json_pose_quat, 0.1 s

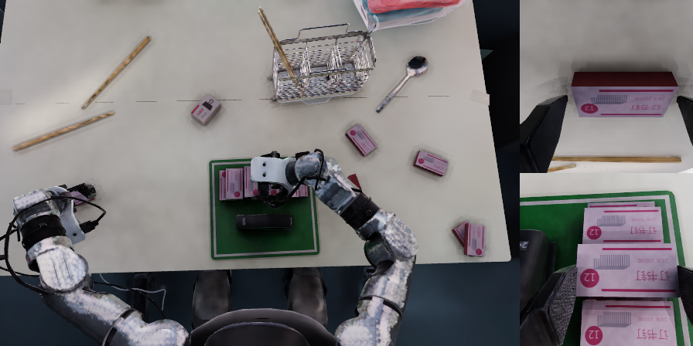R 303 6 49, 0 71 -71, 100 0 1, 68. L 272 410 21, 24 10 -97, -36 93 1, 81. Camera 149 7 863, 21 -1 -98, -1 -100 1
{"right": {"position": [0.303, 0.006, 0.049], "rotation": [0.269, -0.652, -0.654, -0.273], "gripper": 0.068}, "left": {"position": [0.272, 0.410, 0.021], "rotation": [0.128, -0.180, 0.975, 0.028], "gripper": 0.081}}

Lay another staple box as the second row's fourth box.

{"right": {"position": [0.302, 0.006, 0.035], "rotation": [0.270, -0.653, -0.654, -0.271], "gripper": 0.055}, "left": {"position": [0.274, 0.410, 0.016], "rotation": [0.134, -0.181, 0.974, 0.025], "gripper": 0.082}}
